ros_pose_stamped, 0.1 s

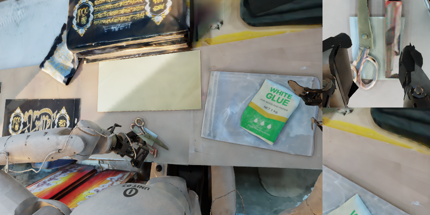R 455 -442 237, 89 37 -27, 39 -92 2, 120. L 204 109 140, -16 -30 -94, -88 47 0, 40. Camera 300 -199 818, 8 30 -95, 3 -95 -30
right_pose: {position: {x: 0.4552, y: -0.4417, z: 0.2367}, orientation: {x: -0.779, y: -0.165, z: -0.595, w: 0.115}}
right_gripper: {position: 0.1202}
left_pose: {position: {x: 0.2044, y: 0.1087, z: 0.1396}, orientation: {x: 0.507, y: -0.845, z: 0.087, w: 0.149}}
left_gripper: {position: 0.0399}

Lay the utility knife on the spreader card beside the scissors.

finished: true
